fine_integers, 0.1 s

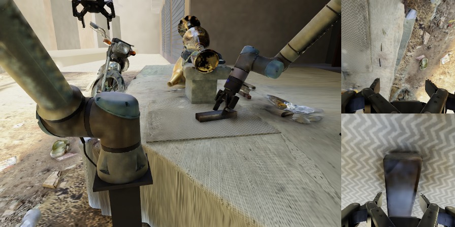R 314 22 52, -4 45 -89, -100 -9 0, 75. L 371 546 427, 52 2 -86, -1 100 1, 88. Camera -588 450 369, 93 -20 -31, -21 -98 0
31449,2176,5241,-20519,18791,4858,7485,37053,54571,42701,-89,25999,208,8759

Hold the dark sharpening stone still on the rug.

31756,-714,7229,-19578,17910,6164,7511,37053,54570,42702,-89,25998,208,8760
